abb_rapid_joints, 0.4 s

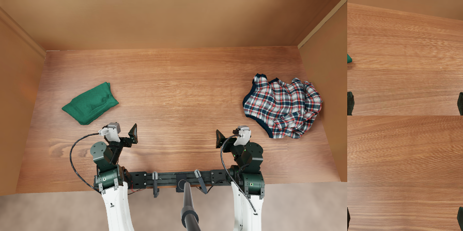R joints -4 0 10 -38 -15 6, 198 -224 123, 87 17 -47, 8 -97 -22, 95. L joints 15 11 5 -16 28 -3, 232 235 143, 92 -21 -33, -15 -97 21, 94. Camera 23 19 894, 32 0 -95, -2 -100 -1
T_ROB_R: MoveAbsJ [-4.1,0.2,9.5,-38.3,-14.5,6.4], vmax, fine, tool0;
T_ROB_R: g_MoveTo 95.0;
T_ROB_L: MoveAbsJ [15.2,11.0,5.1,-15.8,27.8,-2.5], vmax, fine, tool0;
T_ROB_L: g_MoveTo 93.6;

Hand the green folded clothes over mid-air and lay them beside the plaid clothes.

T_ROB_L: MoveAbsJ [37.7,39.6,14.0,-10.6,48.6,4.4], vmax, fine, tool0;
T_ROB_L: g_MoveTo 90.3;
